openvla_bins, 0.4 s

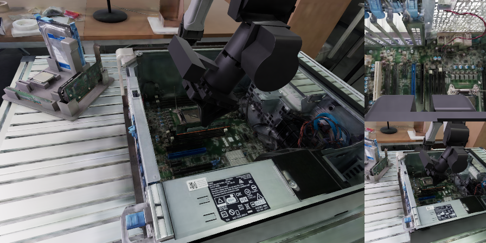R 52 2 429, -52 68 52, -28 -70 65, 0. Camera 398, 11 -69 -71

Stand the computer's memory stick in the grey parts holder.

133 93 92 108 128 125 0
